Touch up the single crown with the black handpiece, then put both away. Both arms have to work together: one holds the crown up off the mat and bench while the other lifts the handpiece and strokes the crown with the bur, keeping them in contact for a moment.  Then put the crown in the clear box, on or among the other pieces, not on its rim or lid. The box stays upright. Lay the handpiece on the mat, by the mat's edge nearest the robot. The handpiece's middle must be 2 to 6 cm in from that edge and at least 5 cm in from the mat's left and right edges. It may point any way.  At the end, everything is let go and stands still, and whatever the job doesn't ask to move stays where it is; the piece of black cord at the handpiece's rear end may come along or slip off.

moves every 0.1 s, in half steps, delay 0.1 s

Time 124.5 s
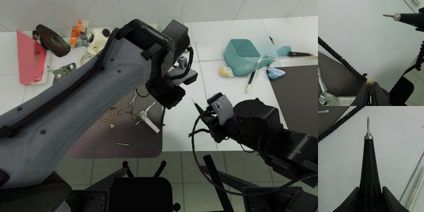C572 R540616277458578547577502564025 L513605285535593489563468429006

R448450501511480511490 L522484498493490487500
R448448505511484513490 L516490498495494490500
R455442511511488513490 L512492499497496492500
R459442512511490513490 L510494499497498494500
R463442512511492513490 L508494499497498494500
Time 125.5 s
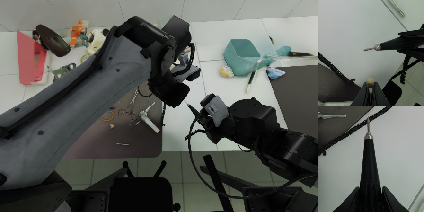C572 R535614276453576545570501572025 L516602284541590487564461434006

R490474503505498506490
R496482500
R498486502
R500494500
hold
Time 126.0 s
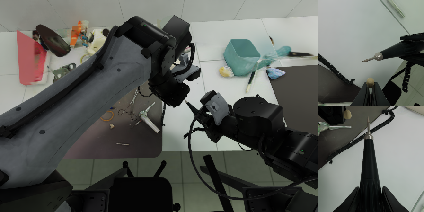C572 R533610277450573546569501573025 L516602284542590486564460434006

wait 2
R500498496
R497496492
R497492488
R497490488
R499490492
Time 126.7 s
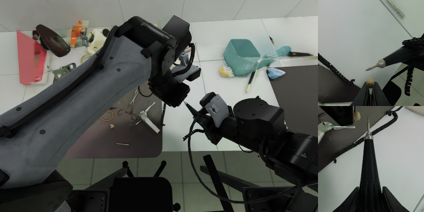C572 R532609275449573545567501574025 L516602284542590486564460434006

R500492496
R502496502
R504498502
R504500502
R504500502
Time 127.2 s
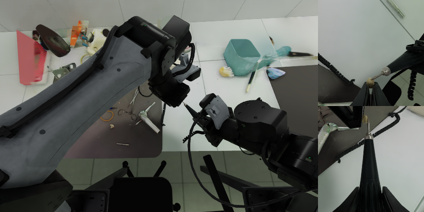C572 R531608274448573545567501575025 L516602284542590486564460434006

R504502502
R504500504
R502500504
R502500504
hold
hold
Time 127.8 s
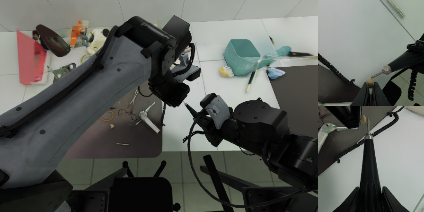C572 R531608274449573546568502573025 L516602284542590486564460434006

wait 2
R498502500
R496502500
R496504498
R493504495
R493506495
R493506495
R496506496
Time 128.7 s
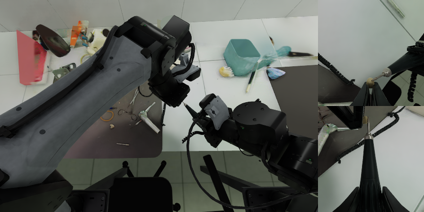C572 R531607274449573546568501573025 L516602284542590486564460434006

R496506496
R496506498
R496506498
R496506498
R494506499
R494506501
R494506501
R494504501
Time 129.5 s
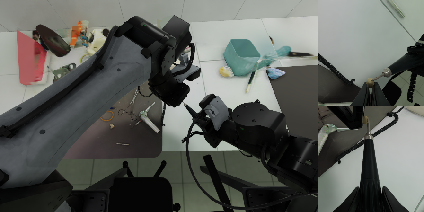C572 R531607274450573547569501573025 L516602284542590487564460434006

R494504501
R496504500
R496502500
R498502498
hold
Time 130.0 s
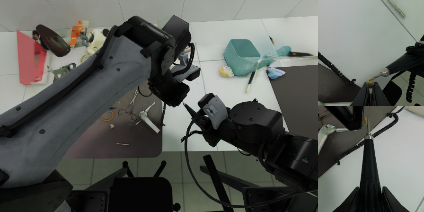C572 R530608274450573547569501572025 L516602284541590487565461434006

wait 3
R500502496
R500502496
R501502494
R501504494
R503504494
R503504492
R505504491
R509506489 L492500499
R513508489 L484502500
R522510482 L449506495500498502500
R534514476 L416510489503496506500
R510512463497490494490 L369502473506492516500
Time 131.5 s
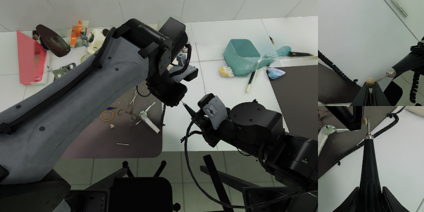C572 R530608274450573547569501573025 L513605285541590486565460435006

R479508456497484490490 L342484466512492519500
R455504450495478488490 L327480462516490522500
R442496460497478488490 L321490460519492526500
R436492468499480488490 L319500458517492530500
R436494468499480488490 L319506456515492533500
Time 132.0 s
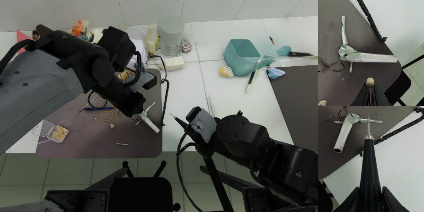C572 R522609263448577536558501581025 L482604278533594492574469440006

R437502472497480486490 L318508454513494533500
R435506477497480486490 L318508450512494535500
R434516483496478484490 L318510447510496535500
R432522485496474484490 L317510445510496535500
R433530491496472484490 L319512442508498535500
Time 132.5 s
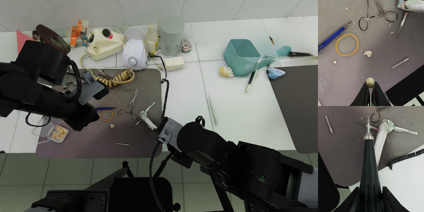C572 R506610257449583525544500590025 L447604272518598504583487446006

R435534491496470484490 L321512438506498536500
R435534491496468484490 L327520438504500536500
R435534491494468484490 L329526439504500536500
R437532492495468486490 L380546452499504532500
R441532492495470486490 L430562463497506526500
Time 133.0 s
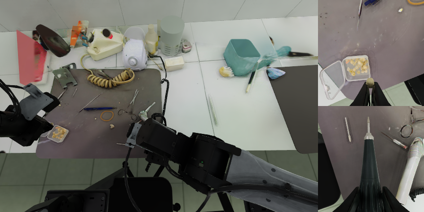C572 R490617254455588512526500596025 L411607265499599513589507454006

R453526493495474488490 L473564471494506519500
R461522494497478490490 L485558471491500513500
R477516496497484492490 L489542473491498511500
R488510499497488494490 L493534475491496507500
R500508500498492496490 L495526474490496505500
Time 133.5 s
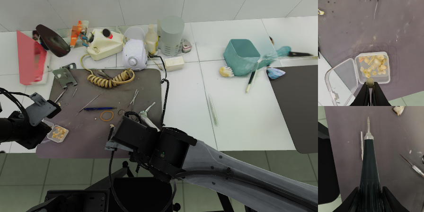C572 R480621253459591504512502599025 L405616264490598515586516452006

R504506502 L497520474492496505500
R508506503 L498518476492496505500
R508506503 L498516476492498505500
R508506503 L498514476492498505500
R510508503 L500514476492498505500
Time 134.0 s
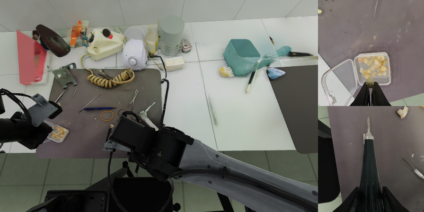C572 R479621253459591503510502599025 L405618264490598514586516452006

R508506503 L498508482494498503500
R509506505 L499502490
R507504505 L500498496
R504502504
hold
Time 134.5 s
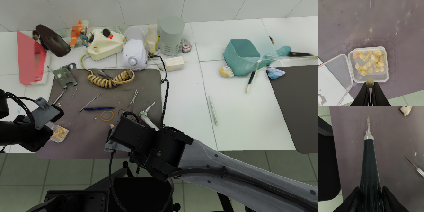C572 R480622252460592501509502600025 L405619261488599511586516452006

hold
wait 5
R502508500 L500506500
R502514498 L498512500
R501534494 L496528502
R503552488 L495540507
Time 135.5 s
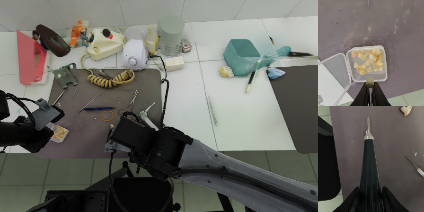C572 R479622252459591502509502600025 L405620261488599511586516452006

R510564483 L494548503
R516568482497502492490 L494550501
R513552487497502494490 L494538499
R509536489 L496528498
R507526491 L496518500
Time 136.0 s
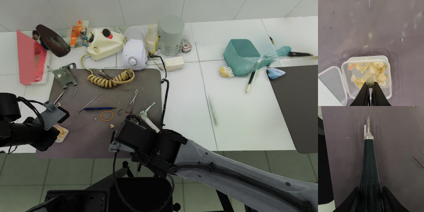C572 R480630252459591502509502600025 L404627262488598512586517452006

R507522489 L496516500
R509524489 L496514500
R509524489 L496512500
R509522489 L496510500
R509522489 L496510500
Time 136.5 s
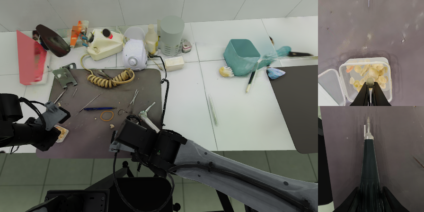C572 R480630252459591502509502600025 L404628262488599512586516452006

R509522489 L496510500
R507518491 L498506500
R503512494 L498504500
R502506496
R502504498
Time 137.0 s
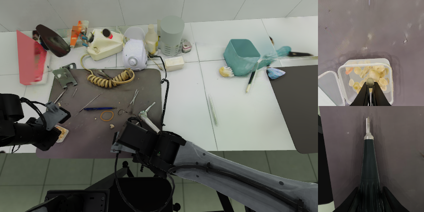C572 R480632251460592501509503600025 L404629262488599511587516453006

hold
hold
hold
R500500502502500498521 L500500500500500500514
R500500500502500500521 L500500500500500500511
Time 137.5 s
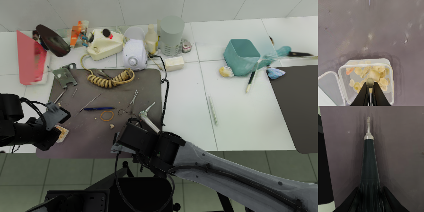C572 R480633251460592501509503600027 L404629262488599511586516452009

R500498500500500500518
hold
R504488502 L504488498
R504476502 L504476498
R512444501 L508444495
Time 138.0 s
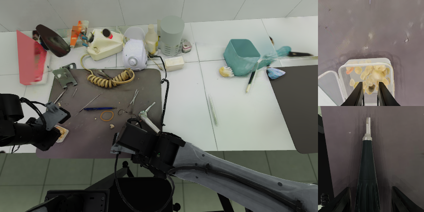C572 R481633250461592501509503600046 L404630261488599510587515452018

R514412503 L506410503506500503500
R511380507505500510500 L500386518515500507500
R507356511508500515500 L498382524517498506500
R500368516508500517500 L500408520513498507500
R495392515508500517500 L502432518513498505500
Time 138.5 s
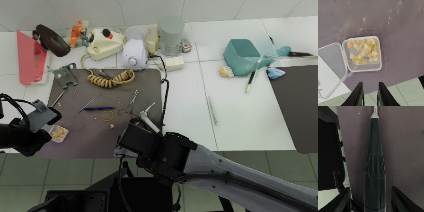C572 R487624248466594498510505599046 L405616258490599507587512452018

R493428513505500514500 L502456516511500505500
R495448513505500510500 L501466514509500505500
R495452513505500510500 L501472514508500503500
R493452513505500510500 L499472514508500503500
R493452513505500510500 L499472514509500505500
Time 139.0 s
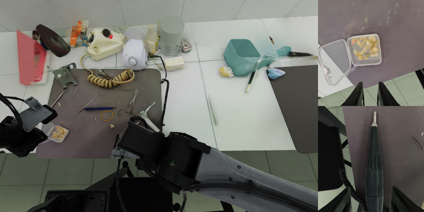C572 R487619248464593499509504599046 L406612258489599507587513452018

R493452513505500510500 L499474514509498505500
R491454513505498510500 L499480512508498503500
R495464513503500508500 L499488506
R499484508 L500494502
R502500504
